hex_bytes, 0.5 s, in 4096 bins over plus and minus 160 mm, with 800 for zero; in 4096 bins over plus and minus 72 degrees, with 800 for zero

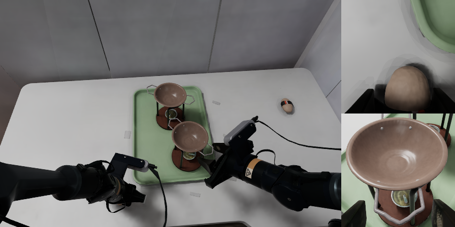R 102 564 255, -59 58 56, 73 9 68, 56. L -141 680 185, 4 98 17, 97 0 -26, 46. Camera 699, 0 83 56, 100 0 0

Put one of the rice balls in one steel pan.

8078007FF800800804DA2800800800800800800C69
